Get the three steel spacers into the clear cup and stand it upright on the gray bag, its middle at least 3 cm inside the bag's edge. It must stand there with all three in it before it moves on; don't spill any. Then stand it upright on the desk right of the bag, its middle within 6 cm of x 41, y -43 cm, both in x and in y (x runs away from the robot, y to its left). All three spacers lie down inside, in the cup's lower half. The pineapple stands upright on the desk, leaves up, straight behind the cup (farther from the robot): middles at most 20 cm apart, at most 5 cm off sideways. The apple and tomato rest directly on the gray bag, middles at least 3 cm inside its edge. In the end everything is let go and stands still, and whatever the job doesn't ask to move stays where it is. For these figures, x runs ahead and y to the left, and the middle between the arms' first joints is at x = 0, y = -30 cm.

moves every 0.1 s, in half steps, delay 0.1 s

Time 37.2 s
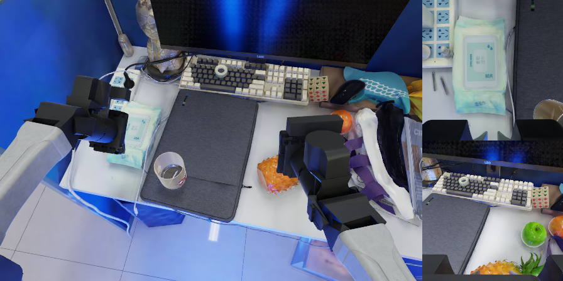C562 R548645322496552585600500505039 L437660334507588546599500485013

L383536601551490494500
L395548590548492497500
L417556576545494497500
L433560568542496497500
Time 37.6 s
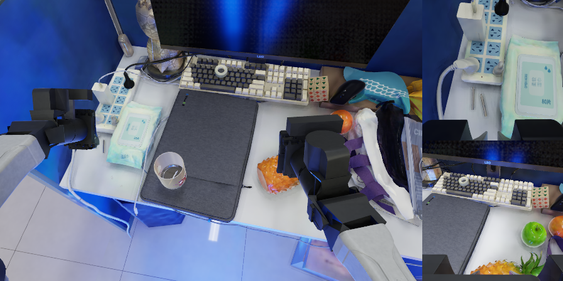C562 R548645322496552585600500505039 L416669344503579562600500496013

L455552557535500498500
L471548547528502500500
L489538534518504501500
L500534523510506501500
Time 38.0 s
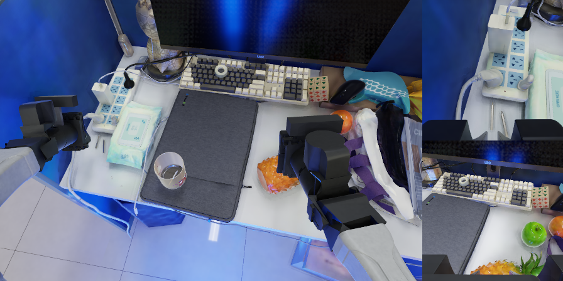C562 R548645322496552585600500505039 L409674350501569573600498500013

L504530513504506501500
L503532506
L503536500
L503538497496504501500
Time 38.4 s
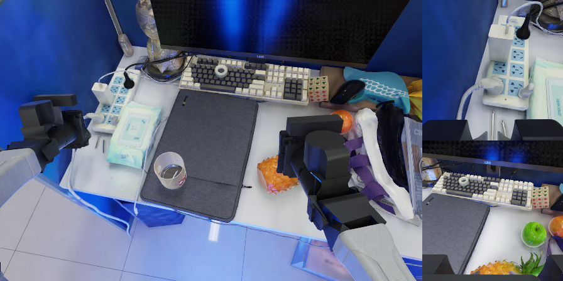C562 R548645322496552585600500505039 L409673352502566575600498499013

L503536494496504501500
L503526494
L501508499
L500496503
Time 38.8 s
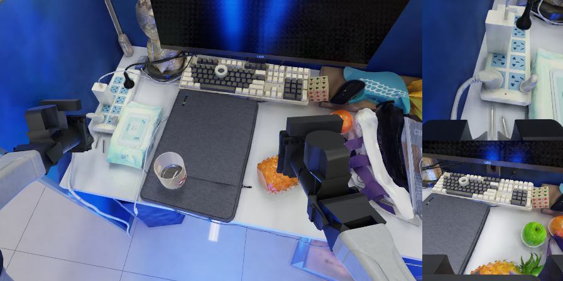C562 R548645322496552585600500505039 L410678350503568573600499498013

L500492503
L501496501
L500496500
hold
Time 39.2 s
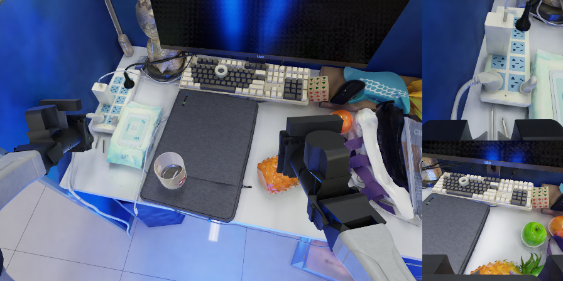C562 R548645322496552585600500505039 L410678351503567574600499497013

L500512506499500499509
L500528511499500499509
L500540514500500500506
L500548511
L500542508
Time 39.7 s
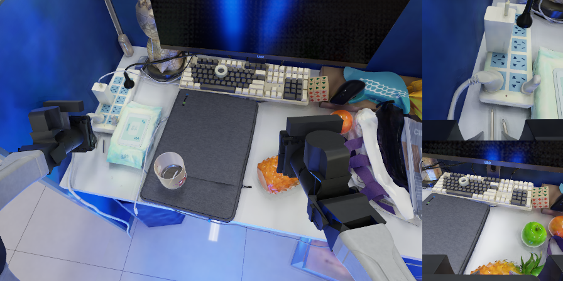C562 R548645322496552585600500505039 L410682352503568574600499497023

L500536506
L500530506
L501526504
L500518503
